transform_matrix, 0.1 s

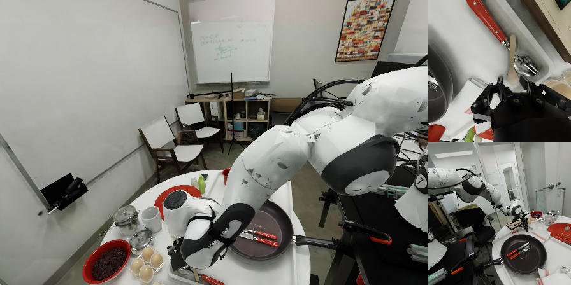R 695 139 15, 8 -10 -99, 75 67 -1, 52. Camera 400 492 712, 33 -83 -44, -94 -33 -8
matrix: -0.662 0.745 0.076 0.695 0.739 0.667 -0.101 0.139 -0.126 -0.010 -0.992 0.015; gripper: 0.052

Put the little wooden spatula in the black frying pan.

matrix: -0.661 0.746 0.077 0.694 0.739 0.666 -0.100 0.139 -0.126 -0.009 -0.992 0.016; gripper: 0.012
